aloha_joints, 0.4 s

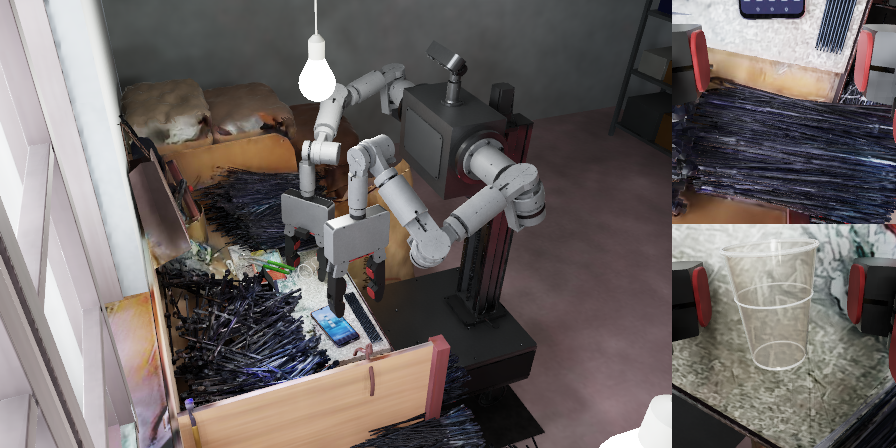R joints -8 114 154 35 104 -69 -161, 460 -47 17, 3 2 -100, 63 -78 0, 105. L joints -157 -80 139 -94 -64 126 12, 435 318 167, 0 3 -100, -99 -14 0, 106. Camera 922 1469 1288, -29 -77 -56, -94 35 0
[-2.739, -1.390, 2.429, -1.637, -1.115, 2.206, 0.216, 1.00, -0.145, 1.998, 2.690, 0.603, 1.812, -1.209, -2.810, 0.99]

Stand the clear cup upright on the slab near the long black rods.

[-2.739, -1.390, 2.429, -1.637, -1.115, 2.206, 0.216, 1.00, -0.138, 1.988, 2.695, 0.618, 1.815, -1.208, -2.815, 1.00]
